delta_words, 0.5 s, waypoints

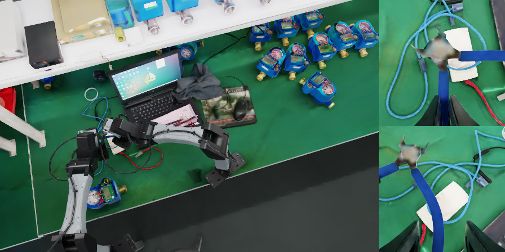R -308 1100 349, -66 72 20, 28 -1 96, 40. L -378 1101 294, -13 86 49, 96 0 27, 10. Camera 1274, 0 94 34, 100 0 0

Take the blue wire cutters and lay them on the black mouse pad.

R left 2 down 7 near 3 tipnear 1 close 40 L right 0 tipaway 0 close 10
